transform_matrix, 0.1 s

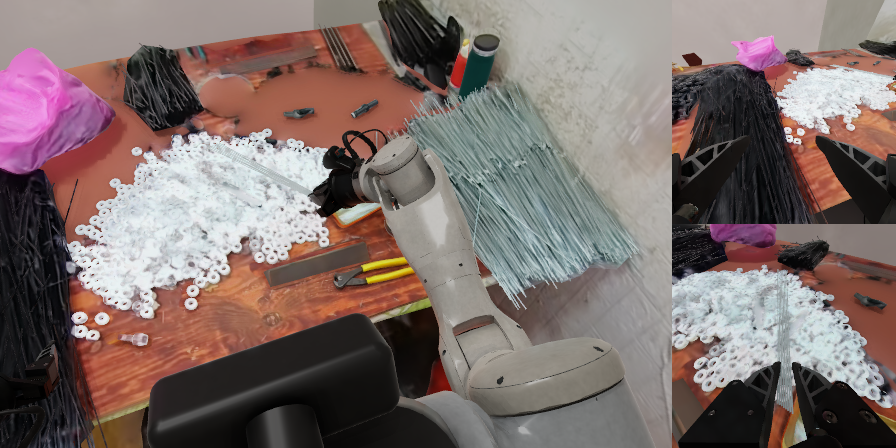R 558 -198 64, 55 43 -71, 61 -79 0, 16. L 359 312 156, 79 -19 -58, -25 -97 -2, 82. Camera -14 7 846, 52 -23 -82, -34 -94 4
right matrix: 0.564 0.613 0.554 0.558 0.433 -0.790 0.434 -0.198 0.703 -0.005 -0.711 0.064; gripper: 0.016
left matrix: 0.555 -0.246 0.795 0.359 -0.156 -0.969 -0.191 0.312 0.817 -0.018 -0.576 0.156; gripper: 0.082

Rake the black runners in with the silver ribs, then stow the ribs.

right matrix: 0.555 0.615 0.560 0.559 0.437 -0.788 0.433 -0.199 0.708 0.005 -0.706 0.073; gripper: 0.000
